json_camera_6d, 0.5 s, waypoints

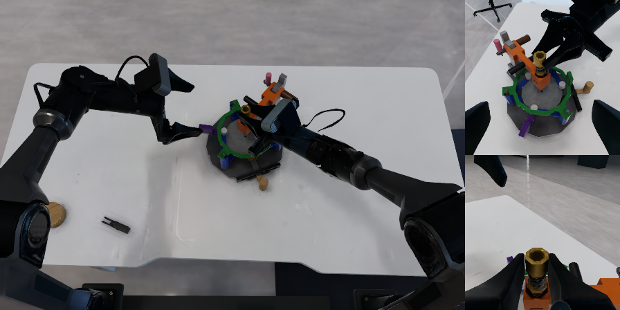R 35 -90 778, -74 -45 50, 63 -72 28, 21. L -84 -93 725, 81 8 58, 20 90 -39, 99. Camera 852, -1 -40 -92
{"right": {"position": [0.035, -0.090, 0.778], "rotation": [-0.230, -0.523, -0.821, 0.633, -0.721, 0.282], "gripper": 0.021}, "left": {"position": [-0.084, -0.093, 0.725], "rotation": [0.552, -0.429, -0.714, 0.196, 0.900, -0.389], "gripper": 0.099}}

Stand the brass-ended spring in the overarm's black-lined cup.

{"right": {"position": [0.035, -0.087, 0.781], "rotation": [-0.226, -0.527, -0.819, 0.634, -0.718, 0.287], "gripper": 0.000}, "left": {"position": [-0.084, -0.093, 0.725], "rotation": [0.553, -0.421, -0.719, 0.186, 0.903, -0.387], "gripper": 0.100}}
